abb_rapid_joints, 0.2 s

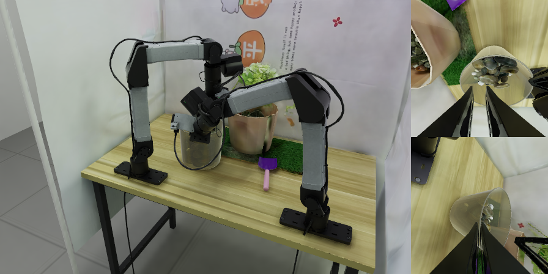R joints 87 99 73 -23 30 -39, 106 136 154, 53 55 -65, 68 18 71, 7. L joints -49 91 91 -85 -9 54, 211 113 197, 17 4 -99, -96 22 -16, 23. Camera -784 -325 676, 80 38 -47, 43 -90 0
T_ROB_R: MoveAbsJ [87.2,98.9,73.1,-23.0,30.2,-39.0], vmax, fine, tool0;
T_ROB_R: g_MoveTo 6.6;
T_ROB_L: MoveAbsJ [-48.6,90.6,90.8,-85.5,-8.9,54.3], vmax, fine, tool0;
T_ROB_L: g_MoveTo 22.7;

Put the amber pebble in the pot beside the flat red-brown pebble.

T_ROB_R: MoveAbsJ [87.2,99.2,73.6,-24.2,30.1,-39.5], vmax, fine, tool0;
T_ROB_R: g_MoveTo 1.3;
T_ROB_L: MoveAbsJ [-50.0,88.6,86.3,-86.5,-12.5,38.3], vmax, fine, tool0;
T_ROB_L: g_MoveTo 22.1;
